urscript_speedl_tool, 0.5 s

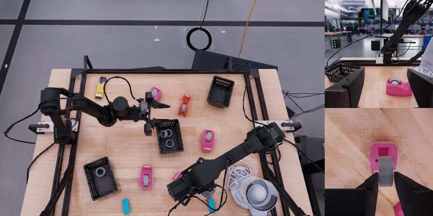R 133 947 93, 0 100 0, -63 0 -78, 18. L 41 871 355, 100 -4 0, 0 0 -100, 55. Camera 1060, 2 92 40, 100 -3 0

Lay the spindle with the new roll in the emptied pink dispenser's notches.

speedl(in_tool([-0.004, 0.001, 0.050, 0.01, 0.02, 0.02]), a=5) # right
rq_move(255) # right
speedl(in_tool([0.000, 0.000, 0.000, 0.00, 0.00, 0.00]), a=5) # left
rq_move(89) # left
